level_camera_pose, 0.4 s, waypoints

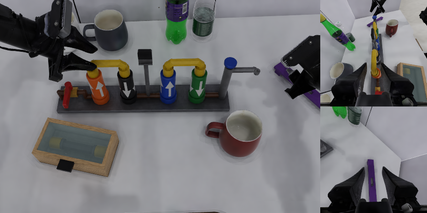R 316 607 462, -7 65 76, 75 -47 47, 44. L -158 536 436, 72 68 13, 2 16 -99, 35. Camera 719, -1 86 51, 100 2 0
R579652366493565576575453547044 L461634359572568513502516401035

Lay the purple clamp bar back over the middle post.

R596669358463562569580484558045 L461634359572568513502516401036
